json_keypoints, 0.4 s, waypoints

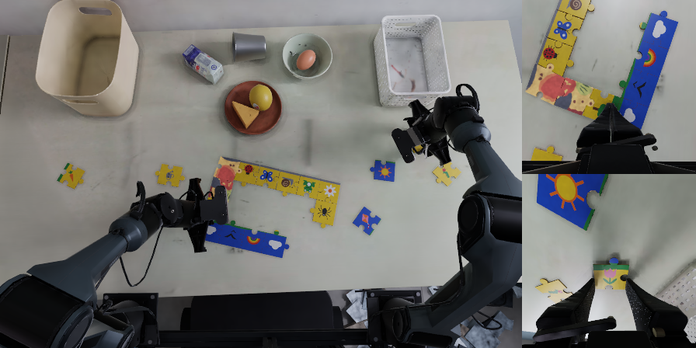R 415 -402 18, 6 -17 -98, 93 36 0, 50. L 228 119 15, 5 -35 -94, -100 -9 -1, 0. Camera 156 7 834, 21 -1 -98, -1 -100 0
{"right": {"points": [407.2, -381.7, 136.0, 382.1, -414.5, 18.0, 447.2, -389.0, 17.8]}, "left": {"points": [223.0, 160.6, 127.2, 218.5, 117.8, 14.7, 238.4, 119.7, 15.0]}}

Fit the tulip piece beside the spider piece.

{"right": {"points": [406.4, -381.1, 154.9, 382.6, -413.7, 36.9, 446.0, -388.4, 36.8]}, "left": {"points": [222.5, 161.4, 123.9, 215.7, 120.4, 10.9, 235.7, 122.1, 10.9]}}
